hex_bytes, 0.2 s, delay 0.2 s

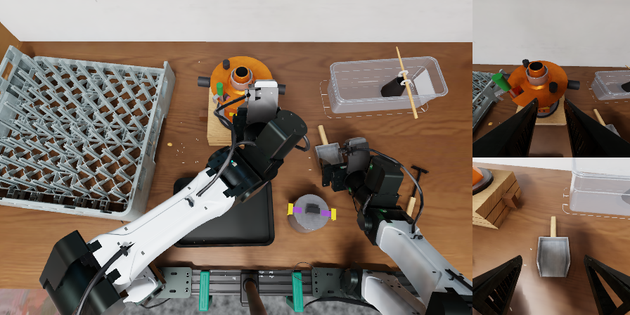R 273 720 247, -15 62 77, 98 0 19, 89. L 44 536 310, 2 41 91, 100 -1 -2, 36. Camera 789, 0 94 33, 100 0 0

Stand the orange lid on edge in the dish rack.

80080080080080080000481F8098677DD81F7F69A8
